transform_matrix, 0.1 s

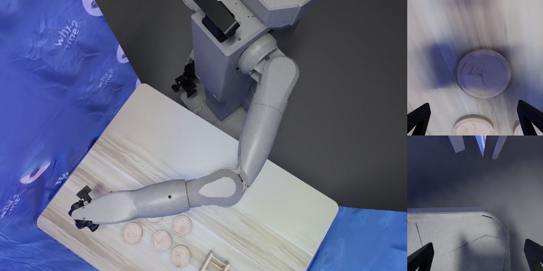R 156 -195 -403, 38 1 -93, 0 -100 -1, 89. L 769 186 73, 0 0 -100, -100 -6 0, 89. Base. Camera 451 366 1091, -14 -17 -97, -78 63 0
right matrix: 0.925 -0.003 0.380 0.156 -0.006 -1.000 0.007 -0.195 0.380 -0.009 -0.925 -0.403; gripper: 0.089
left matrix: 0.059 -0.998 0.002 0.769 -0.998 -0.059 0.004 0.186 -0.004 -0.003 -1.000 0.073; gripper: 0.089
base: 0.000 0.000 0.000

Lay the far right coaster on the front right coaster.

left matrix: 0.054 -0.998 0.012 0.769 -0.999 -0.054 0.005 0.185 -0.004 -0.012 -1.000 0.071
